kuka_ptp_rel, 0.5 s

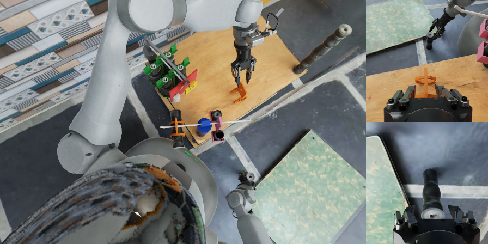R joints -56 29 -31 112 -94 -2 -56, 321 -299 132, 48 -13 -87, 27 96 0, 69. L joints 123 74 -62 -63 -76 -15 69, 541 44 480, -21 -45 -87, -90 44 -1, 38. Camera 128 8 1257, 16 14 -98, 67 -75 0

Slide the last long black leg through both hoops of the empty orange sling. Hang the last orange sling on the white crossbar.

R: PTP_REL {A1 0.34, A2 0.87, A3 0.03, A4 -1.89, A5 0.12, A6 0.14, A7 1.27}
R: GRIP(29.3)
L: PTP_REL {A1 0.64, A2 0.50, A3 0.00, A4 -0.21, A5 0.45, A6 0.00, A7 -0.95}
L: GRIP(0.0)
